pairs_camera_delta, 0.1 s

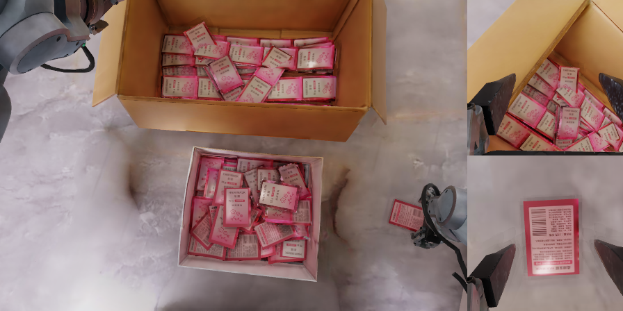R 417 142 644, 26 20 94, -31 94 -12, 75. L -192 -251 480, 0 -42 91, 78 -57 -27, 75. Camera 713, -4 -14 -99

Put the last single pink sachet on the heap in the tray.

R: position x=+1 y=-1 z=+8 rotation rx=+0.0 ry=+0.1 rz=-0.1 grip=+1 | L: position x=+0 y=+0 z=+0 rotation rx=-0.1 ry=+0.0 rz=+0.0 grip=+1
